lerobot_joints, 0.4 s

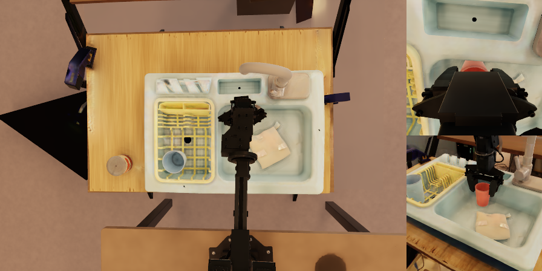R joints -3 16 3 1 68 -7, 362 -18 76, 1 0 -100, 5 -100 0, 41. Camera 346 -15 913, -2 10 -99, -4 -99 -10
{"j1.pos": -3.1, "j2.pos": 16.1, "j3.pos": 2.8, "j4.pos": 1.2, "j5.pos": 68.0, "j6.pos": -7.2, "grip.pos": 79}

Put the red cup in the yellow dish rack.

{"j1.pos": -1.9, "j2.pos": 14.2, "j3.pos": 1.3, "j4.pos": 0.9, "j5.pos": 70.7, "j6.pos": -4.9, "grip.pos": 0}
